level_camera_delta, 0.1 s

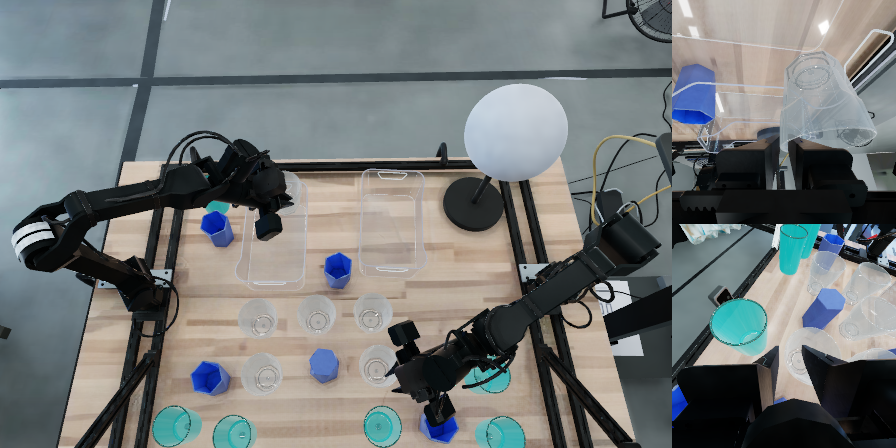R 108 898 87, -64 74 -20, -39 -9 92, 25. L -113 853 466, 68 71 20, -21 -8 97, 7. Camera 1018, -1 90 43, 100 1 0

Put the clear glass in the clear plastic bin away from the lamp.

R498506500500500499501 L501508500500500500493
